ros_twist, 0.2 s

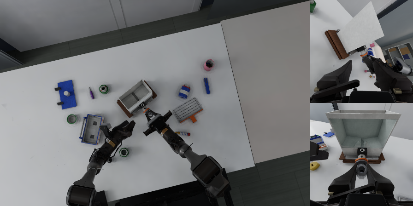R 396 -69 73, 77 40 -49, 46 -89 0, 26. L 375 35 103, 60 -72 -34, -22 -55 80, 60. Camera 237 -64 1499, 15 -3 -99, -22 -98 0

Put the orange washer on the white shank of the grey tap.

right_twist: {linear: {x: 0.016, y: 0.005, z: 0.001}, angular: {x: -0.01, y: 0.01, z: 0.00}}
right_gripper: {position: 0.000}
left_twist: {linear: {x: 0.000, y: 0.000, z: 0.000}, angular: {x: 0.00, y: 0.00, z: 0.00}}
left_gripper: {position: 0.060}
